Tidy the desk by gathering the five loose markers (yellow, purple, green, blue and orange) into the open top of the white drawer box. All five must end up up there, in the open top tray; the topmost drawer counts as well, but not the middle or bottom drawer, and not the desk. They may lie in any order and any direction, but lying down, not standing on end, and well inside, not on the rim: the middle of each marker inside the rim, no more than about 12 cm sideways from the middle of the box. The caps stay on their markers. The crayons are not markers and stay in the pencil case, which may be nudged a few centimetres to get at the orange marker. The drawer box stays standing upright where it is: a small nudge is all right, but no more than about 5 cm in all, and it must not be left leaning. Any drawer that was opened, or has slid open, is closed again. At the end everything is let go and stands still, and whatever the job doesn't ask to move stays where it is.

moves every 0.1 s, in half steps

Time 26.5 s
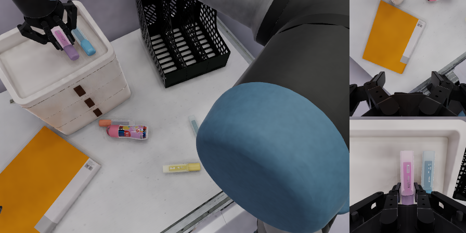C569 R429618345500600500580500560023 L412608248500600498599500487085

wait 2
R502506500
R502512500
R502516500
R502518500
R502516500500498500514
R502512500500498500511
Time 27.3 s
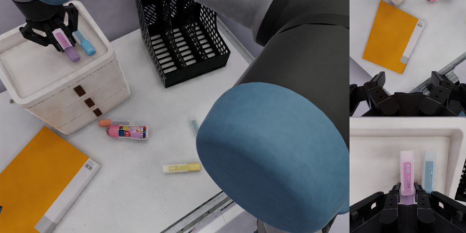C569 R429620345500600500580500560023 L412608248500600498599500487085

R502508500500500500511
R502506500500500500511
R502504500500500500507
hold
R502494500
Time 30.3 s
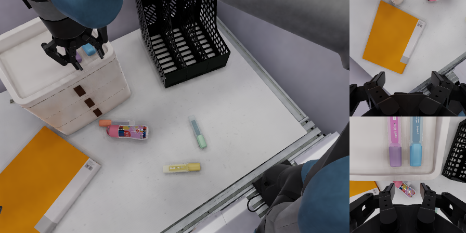C569 R448616331501600500580500561048 L412608248500600498599500487085

R527474482
R530470479
R527472482
R520478488
R515484493
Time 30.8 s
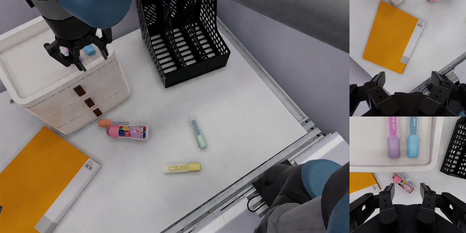C569 R452613328500600500580500561048 L412608248500600498599500487085

R509490496
R506494499
R504496499
R502496500
R502496500
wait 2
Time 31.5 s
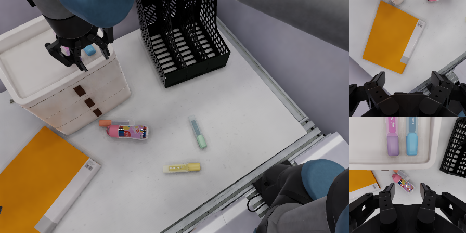C569 R453612328501600500580500561048 L412608248500600498599500487085

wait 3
R503504504
R515518505500502502500
R535538509500504502500
R560564512500508500500
R586592513500512500500
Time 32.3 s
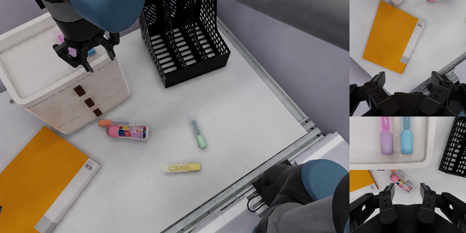C569 R456615329500600500581500559048 L412608248500600498599500487085

R612618509500514500500
R637638502500518500500
R658656492500520500500
R675666476500522500500
R686674459500522500500
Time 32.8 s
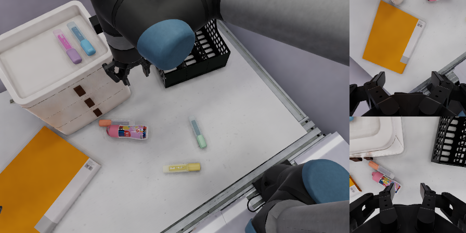C569 R477636329500600500586500552048 L412608248500600498599500487085

R645634462500516500500
R647634449500516500500
R648632437500516500500
R655638421500518500500
R657638408500518500500
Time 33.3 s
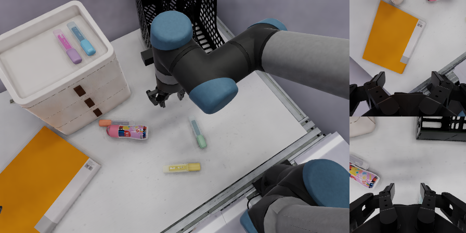C569 R500656321500600500590500543048 L412608248500600498599500487085

R648628404500518500500
R630612406500516500500
R607592416500514500500
R578568435500510500500
R550544455500506500500
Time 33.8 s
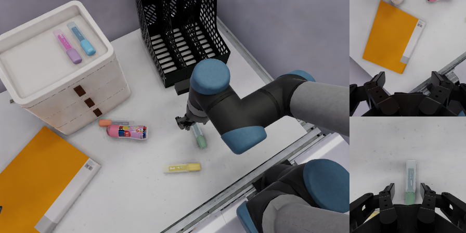C569 R518672309500600500593500536048 L412608248500600498599500487085

R529526474
R515514485
R509508492
R505504495
R503504495
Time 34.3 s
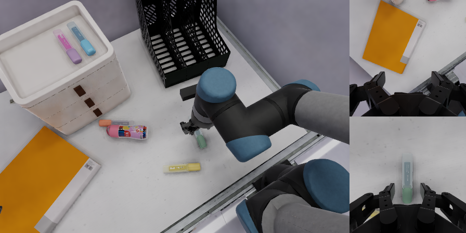C569 R521674307500600500594500535048 L412608248500600498599500487085

R502504498
hold
hold
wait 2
R500512498
R500524498500502498500
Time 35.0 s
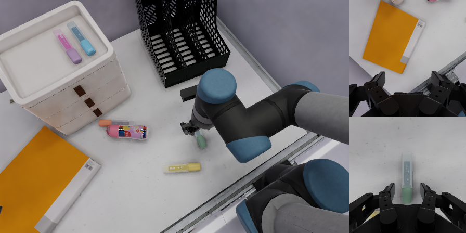C569 R521675306500600500594500535048 L412608248500600498599500487085

R500532498500504500500
R498538498
R498532498
R498532498
R500530498
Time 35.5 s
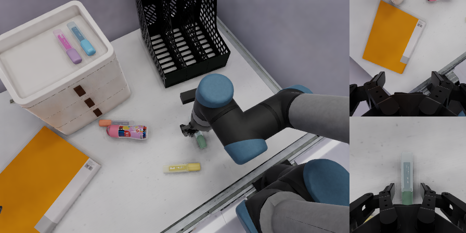C569 R521680306500600500594500534048 L412608248500600498599500487085

R500526498
R500524498
R500520498
R498514498
R498508498
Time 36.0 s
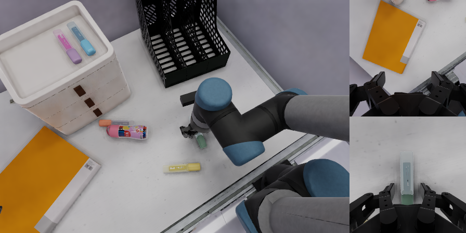C569 R521683306500600500594500534048 L412608248500600498599500487085

R498502500500502500460
R500500500500502500460
R500498500500502500460
R500496500
R500490498500500500465
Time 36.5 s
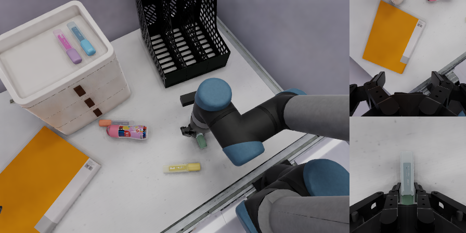C569 R521683306500600500594500533023 L412608248500600498599500487085

R500484498500500500477
R498478500500500500477
R498474500500500500477
R498466502
R496460503
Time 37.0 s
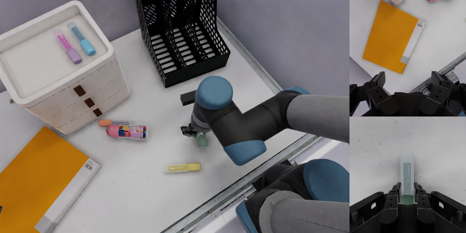C569 R521680306500600500594500533023 L412608248500600498599500487085

R496466503
R496474503
R498482502
R498490502
R498494502
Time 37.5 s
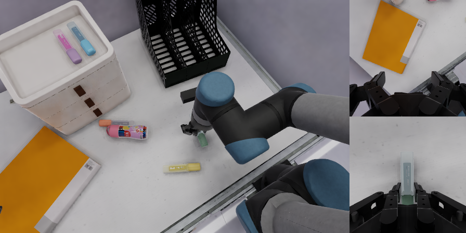C569 R521677306500600500594500533023 L412608248500600498599500487085

R498498502
hold
hold
hold
hold
hold
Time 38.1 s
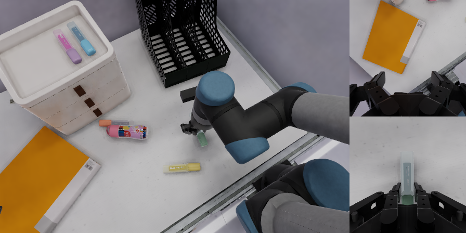C569 R521676306500600500594500533023 L412608248500600498599500487085

hold
R495496503
R478482513498496500490
R453460528498494500490
R421430545500490500490
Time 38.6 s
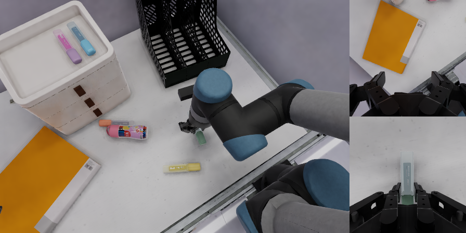C569 R518675308500600500594500534023 L412608248500600498599500487085

R389398558500484500490
R360366562500480500490
R336336556500478500490
R319310544500476498490
R357346528500480498490
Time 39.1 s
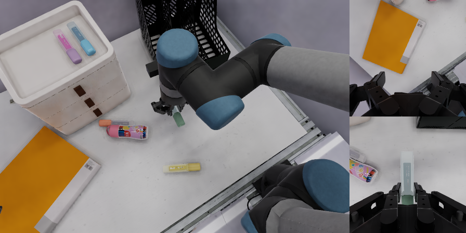C569 R497655317500600500590500543023 L412608248500600498599500487085

R353332510500480498490
R353320492500480500490
R348302474500478500490
R380340474500482500490
R386336460500482500490
